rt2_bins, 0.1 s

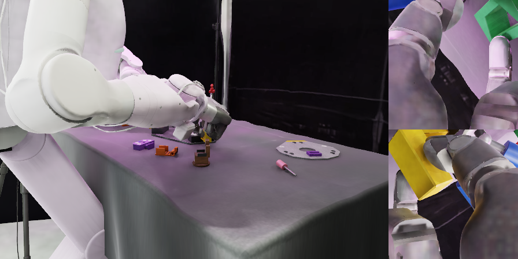R 376 -149 40, 31 50 -81, -87 49 -2, 16, tips -47 -85 193, -46 -109 193, -27 -78 95, -8 -80 90, 11 -87 79. L 464 139 49, 21 -71 -68, 58 64 -50, 32, tips -51 74 194, -50 116 194, -30 81 94, -8 84 90, 10 90 79. Camera -225 -891 267, 58 78 -22, 80 -60 0

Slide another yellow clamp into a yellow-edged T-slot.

0 128 129 128 128 128 128 255 128 128 128 128 128 128 128 128 128 128 128 128 128 128 128 128 128 128 128 128 128 164 128 128 128 128 128 128 128 128 128 128 128 128 128 128 128
